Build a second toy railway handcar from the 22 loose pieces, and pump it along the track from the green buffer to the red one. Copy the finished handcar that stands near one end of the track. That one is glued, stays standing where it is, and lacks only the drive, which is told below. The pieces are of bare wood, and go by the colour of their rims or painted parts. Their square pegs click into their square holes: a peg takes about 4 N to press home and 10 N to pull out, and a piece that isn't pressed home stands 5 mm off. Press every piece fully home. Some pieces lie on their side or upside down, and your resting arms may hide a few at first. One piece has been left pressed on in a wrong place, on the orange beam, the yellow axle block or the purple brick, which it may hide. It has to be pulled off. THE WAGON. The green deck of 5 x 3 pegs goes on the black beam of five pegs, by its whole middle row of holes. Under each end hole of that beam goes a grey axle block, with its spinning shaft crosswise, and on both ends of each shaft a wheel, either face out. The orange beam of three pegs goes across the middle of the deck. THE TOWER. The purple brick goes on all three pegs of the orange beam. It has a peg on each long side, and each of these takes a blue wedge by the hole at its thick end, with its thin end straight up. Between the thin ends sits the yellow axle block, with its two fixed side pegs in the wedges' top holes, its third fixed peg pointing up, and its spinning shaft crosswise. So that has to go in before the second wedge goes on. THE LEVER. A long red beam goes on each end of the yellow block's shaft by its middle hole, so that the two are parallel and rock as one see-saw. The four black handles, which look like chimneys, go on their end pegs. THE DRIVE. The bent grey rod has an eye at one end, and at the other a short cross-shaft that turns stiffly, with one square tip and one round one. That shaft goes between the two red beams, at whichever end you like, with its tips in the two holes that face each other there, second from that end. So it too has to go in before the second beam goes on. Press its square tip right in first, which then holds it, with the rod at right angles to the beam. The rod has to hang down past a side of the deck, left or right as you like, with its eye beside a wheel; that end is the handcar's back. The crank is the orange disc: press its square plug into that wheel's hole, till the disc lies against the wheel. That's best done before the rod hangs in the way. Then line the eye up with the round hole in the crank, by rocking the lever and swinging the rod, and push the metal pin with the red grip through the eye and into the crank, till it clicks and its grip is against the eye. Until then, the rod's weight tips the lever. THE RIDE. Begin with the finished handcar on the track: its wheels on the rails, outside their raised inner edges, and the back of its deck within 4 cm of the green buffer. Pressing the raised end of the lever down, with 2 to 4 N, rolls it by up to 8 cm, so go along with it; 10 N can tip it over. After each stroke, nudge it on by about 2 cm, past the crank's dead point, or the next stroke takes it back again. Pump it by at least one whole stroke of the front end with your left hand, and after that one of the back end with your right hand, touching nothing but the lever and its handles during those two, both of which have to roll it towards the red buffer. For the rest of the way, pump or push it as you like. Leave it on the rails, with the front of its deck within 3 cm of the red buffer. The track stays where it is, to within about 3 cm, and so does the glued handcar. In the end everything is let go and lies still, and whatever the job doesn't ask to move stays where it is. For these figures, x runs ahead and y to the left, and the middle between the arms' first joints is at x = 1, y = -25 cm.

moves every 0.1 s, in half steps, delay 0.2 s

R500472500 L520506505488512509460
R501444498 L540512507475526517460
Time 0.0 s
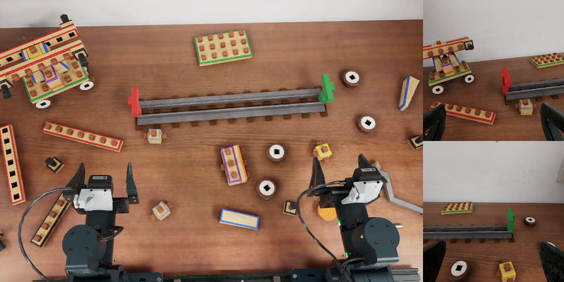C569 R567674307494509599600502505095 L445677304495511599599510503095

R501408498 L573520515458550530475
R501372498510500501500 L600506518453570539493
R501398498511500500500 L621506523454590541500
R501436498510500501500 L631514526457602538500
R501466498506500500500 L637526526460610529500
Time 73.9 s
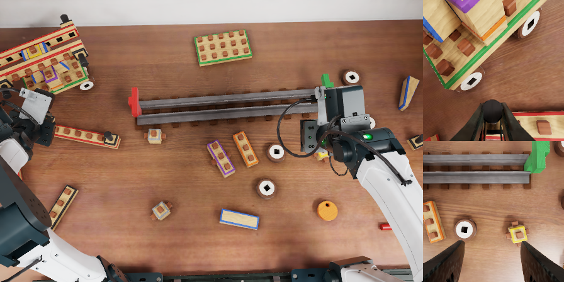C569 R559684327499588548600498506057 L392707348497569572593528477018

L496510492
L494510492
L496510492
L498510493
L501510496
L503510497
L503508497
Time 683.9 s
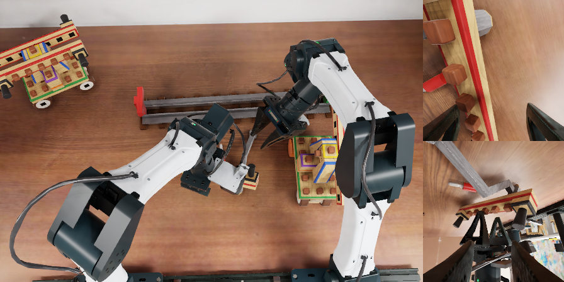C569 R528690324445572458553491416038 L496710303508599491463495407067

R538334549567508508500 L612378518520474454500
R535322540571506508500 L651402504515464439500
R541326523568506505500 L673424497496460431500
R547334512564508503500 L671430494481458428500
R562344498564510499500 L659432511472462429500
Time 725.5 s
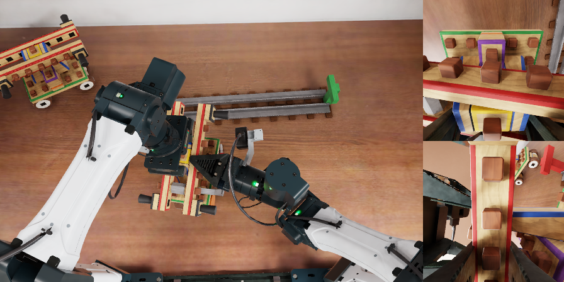C569 R492668304410513541523595522031 L487668306529596501516494599064

R505504498
R505504498501500498519
R505504498501498498519
R504502499501500498516
R503484510 L508500490495502496490
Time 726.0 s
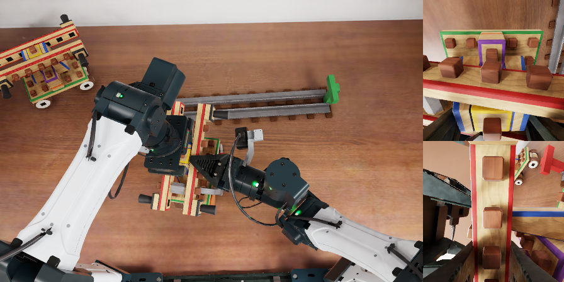C569 R492670303409515539525595521048 L485669308526596503514493599064

R504482514505506504500 L518498485493506491490
R504482512503506503500 L520498484493506491490
R525480500503504503500 L500502477484494490490
R551478488503504503500 L476508471475480491490
R571502491503516491500 L447482475486476493490
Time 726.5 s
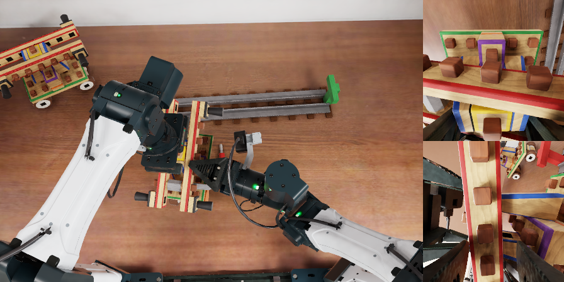C569 R493670302409516538525594521048 L485669307526596503513494599064

R573536496502524475500 L427458483497476497490
R540580525504536451500 L424432495519492500490
R511608553512548430500 L428416507537508504490
R501624553521552414500 L426418517547530512490
R505612553534552408500 L419428519549542523490
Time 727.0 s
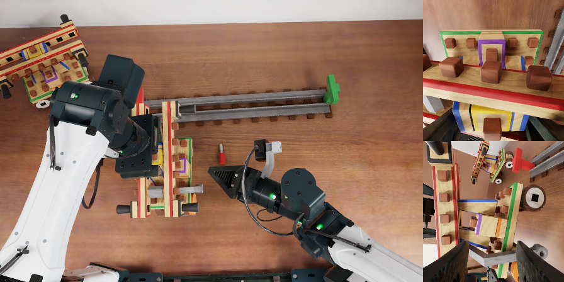C569 R502681300420536548548587515048 L471659304528596508499493600064

R525588545546548406500 L426484525530550529490
R539578535551542403500 L436532533514556532490
R547558529556536407500 L459544526502544524490
R548542525558530412500 L478542520497530516490
R541530542552524429500 L488540509492518510490
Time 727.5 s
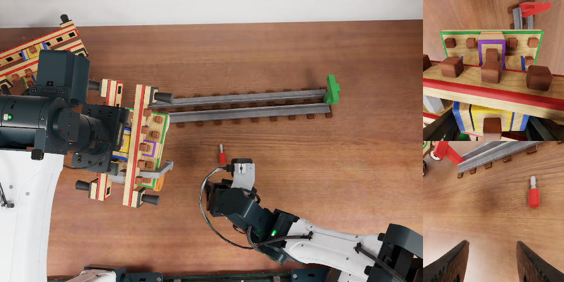C569 R503707301464563569592536515048 L459650308522594525523470593064

R531524557544518446500 L492538506491512507490
R518514563530514468500 L492536506489508507490
R509512558518510479500 L491534507491506507490
R508502545512508489500 L494530506492504506490
R503498529508506494500 L492520504494502504490
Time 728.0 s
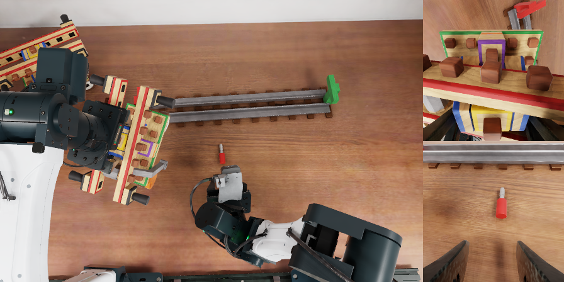C569 R507715308488554584599502514048 L458652309521595523530471591064

R501496515506504496500 L495508502
R502496513505506498500
R502496513504506499500
R502496513504508499500
R502496511504506499500
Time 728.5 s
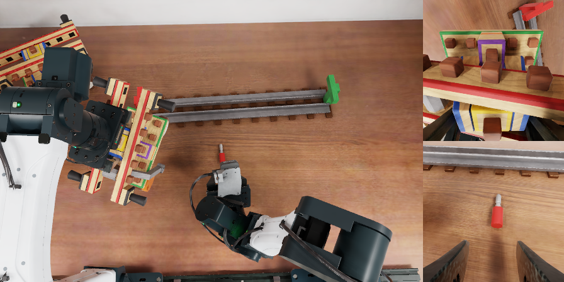C569 R507715310489552585599499514048 L457655309519596520532474591064

R502496507
R503498503
hold
hold
hold
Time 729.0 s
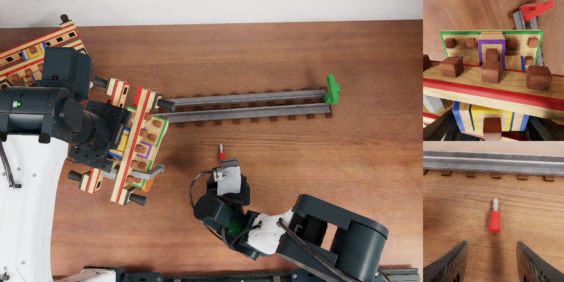C569 R507715311491550586599498511048 L457655309519596520532474591064

hold
R499508515499502502500
R501514528500504500500
R500514525
R497516520
R492514516
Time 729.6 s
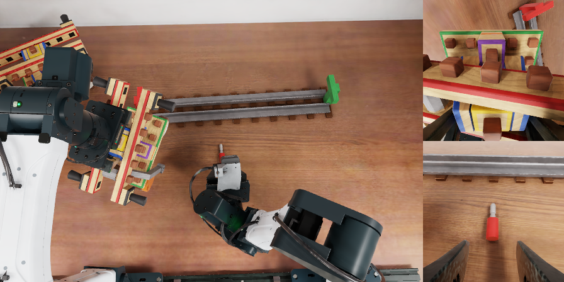C569 R508716315494550587600498508048 L457655309519596520532474591064

R492516516
R492514510496496499500
R492512510496496499500
R490512509496496501500
R492512510496494501500
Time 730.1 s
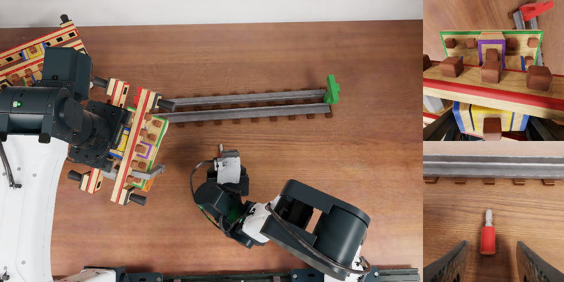C569 R508718319496549587600498506048 L457655309519596520532474591064

R491512507497494501500
R491512507498494499500
R491510501496494499500
R492508499496494499500
R492504497496494501500
